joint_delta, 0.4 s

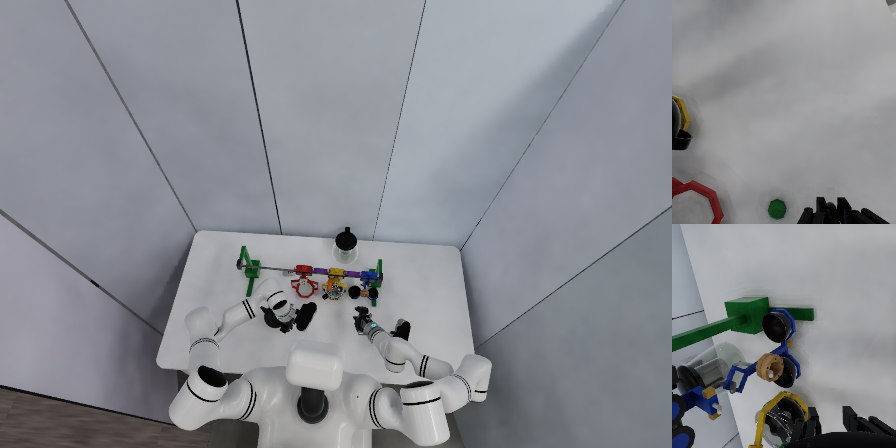R joints 19 88 -152 -109 -6 47 -177, 349 -122 106, 62 30 -73, -78 11 -61, 26. L joints -44 -103 126 83 -48 -85 58, 306 118 67, 5 -7 -100, -92 38 -7, 8. Camera -103 -35 1409, 54 1 -84, 6 -100 3

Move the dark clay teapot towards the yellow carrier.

R700469530498852606511499 L443499535465462493644492
